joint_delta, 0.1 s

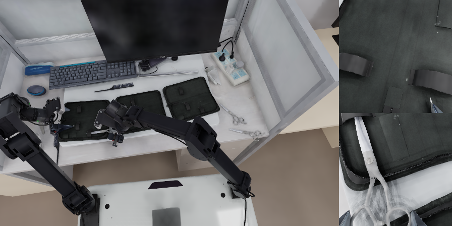R joints 59 132 112 -39 -6 -14, 283 192 83, 16 50 -85, 96 -28 1, 56. L joints 34 125 96 -75 42 115, 367 413 73, 18 -65 -74, -96 -27 0, 88. Camera -82 -22 917, 46 -3 -89, -9 -100 -1

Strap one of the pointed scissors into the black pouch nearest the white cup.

R514550585462513514497 L494511495517475496501
